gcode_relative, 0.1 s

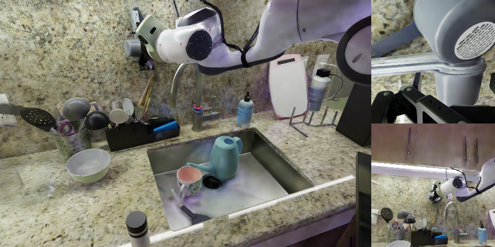R 963 -169 393, 93 -31 -20, -14 21 -97, 87. Camera 377 427 592, 45 -72 -53, -84 -54 0

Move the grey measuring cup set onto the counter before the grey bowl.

G91 G1 X0.1 Y0.5 Z1.5 A0.0 B0.0 C0.0 S47.1
